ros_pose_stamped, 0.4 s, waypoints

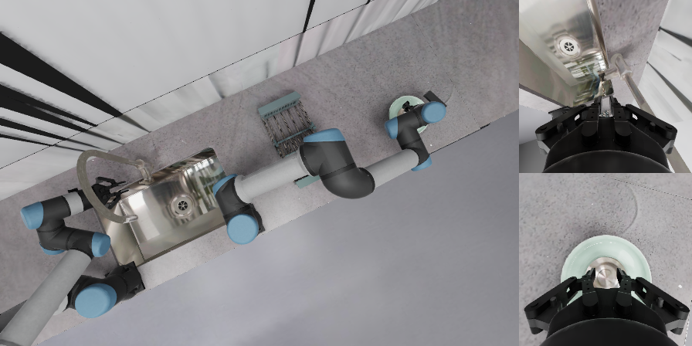R 123 -1210 262, 14 -37 -92, -94 -34 -1, 45. L 349 58 416, 6 -68 -73, 95 -18 25, 17. Camera 83 -416 1422, 8 -3 -100, -43 -90 -1
right_pose: {position: {x: 0.1233, y: -1.2099, z: 0.2622}, orientation: {x: 0.801, y: -0.565, z: 0.164, w: 0.113}}
right_gripper: {position: 0.0448}
left_pose: {position: {x: 0.3495, y: 0.0585, z: 0.4162}, orientation: {x: 0.744, y: 0.558, z: -0.194, w: 0.312}}
left_gripper: {position: 0.0170}

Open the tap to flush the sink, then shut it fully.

right_pose: {position: {x: 0.1117, y: -1.1763, z: 0.3135}, orientation: {x: 0.801, y: -0.564, z: 0.165, w: 0.113}}
right_gripper: {position: 0.0443}
left_pose: {position: {x: 0.3496, y: 0.0583, z: 0.4165}, orientation: {x: 0.744, y: 0.558, z: -0.194, w: 0.312}}
left_gripper: {position: 0.0169}
